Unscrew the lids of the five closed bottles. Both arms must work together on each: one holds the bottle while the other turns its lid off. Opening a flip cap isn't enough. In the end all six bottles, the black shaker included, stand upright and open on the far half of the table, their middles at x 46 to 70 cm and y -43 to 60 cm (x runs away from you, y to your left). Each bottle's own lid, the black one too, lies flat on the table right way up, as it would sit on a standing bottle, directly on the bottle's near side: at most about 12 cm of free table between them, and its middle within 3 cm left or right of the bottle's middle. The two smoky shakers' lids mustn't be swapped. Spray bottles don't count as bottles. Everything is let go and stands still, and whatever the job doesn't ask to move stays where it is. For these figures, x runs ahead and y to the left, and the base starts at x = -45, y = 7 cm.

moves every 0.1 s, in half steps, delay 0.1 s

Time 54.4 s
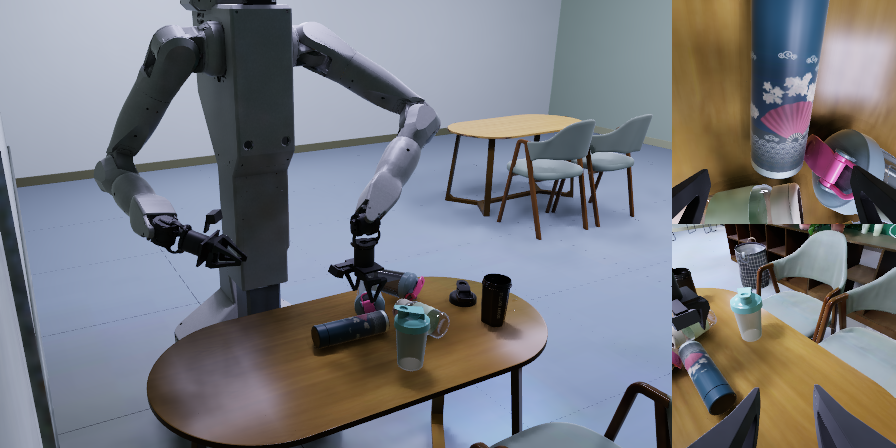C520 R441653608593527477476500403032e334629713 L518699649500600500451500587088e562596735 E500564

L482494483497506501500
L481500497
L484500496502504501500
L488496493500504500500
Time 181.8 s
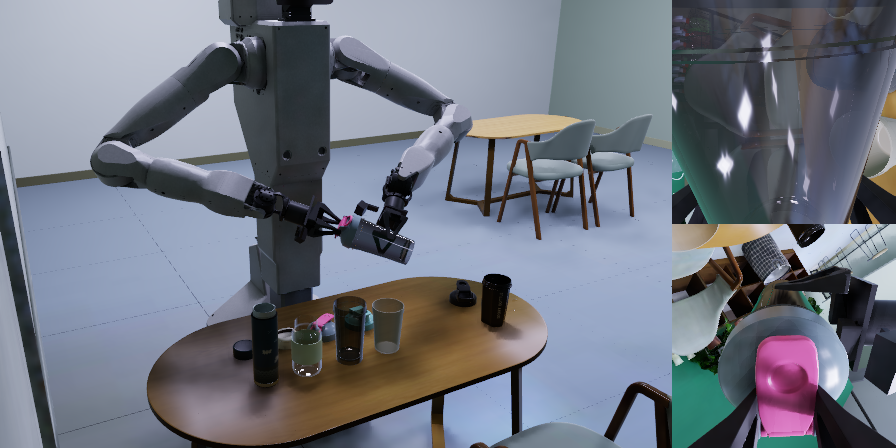C520 R502645647595531494521450584032e346610672 L532657642477555420479578559078e596603778 E500564

R482496495 L499504502
R474494498 L500504500
R463490494 L507504499
R456486493 L514506499
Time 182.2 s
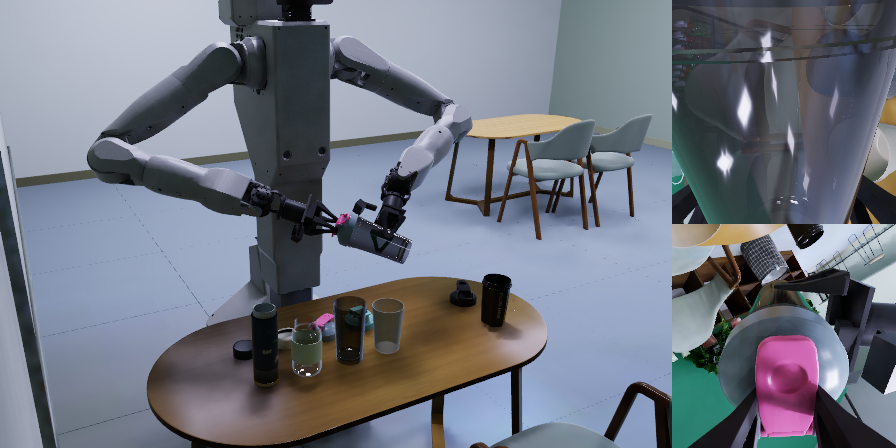C520 R499644647595531495520451585032e343606671 L530657642476555420478578559078e596603778 E500564

R454478493 L523502499
R456476497 L528498499
R464480504 L531496496
R471484503 L531498496
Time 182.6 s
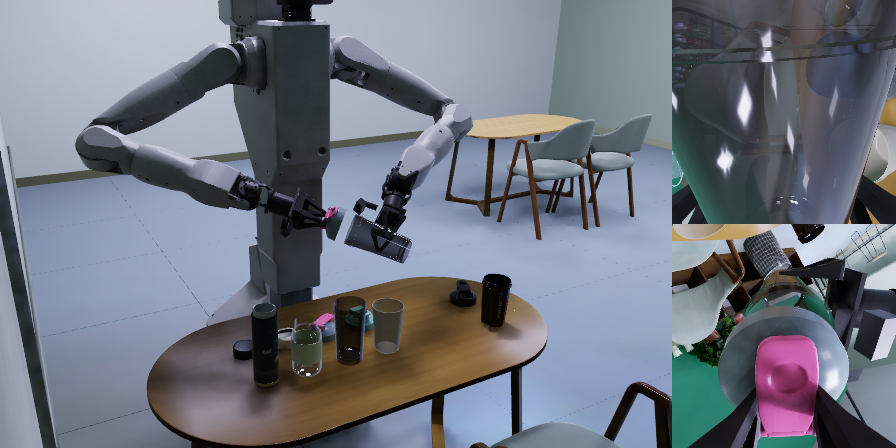C520 R492639646595531493522451585032e337599672 L531656642475555420478577560078e596602778 E500564

R477486501 L526500498
R481486501 L523502499
R483490502 L523502499
R484494500 L522500496
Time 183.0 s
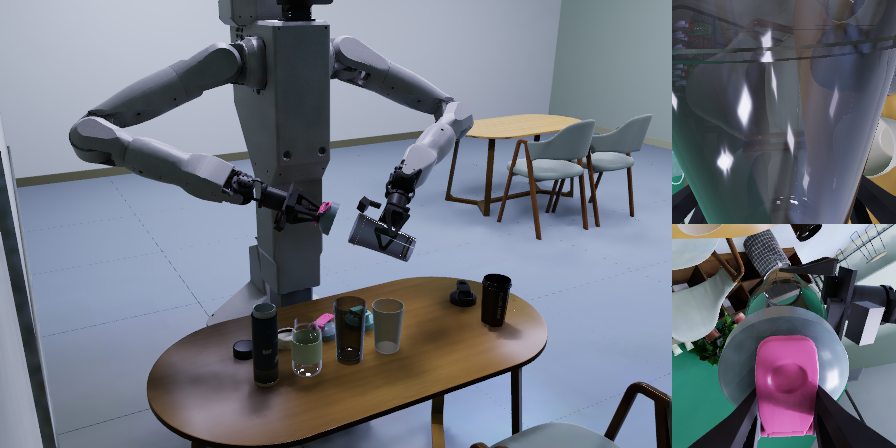C520 R488636646595531493522451585032e333593672 L533655642475555420478577560078e597601779 E500564

R487496500 L522502498
R488494501 L522502498
R487492502 L522502498
R488494501 L520502497
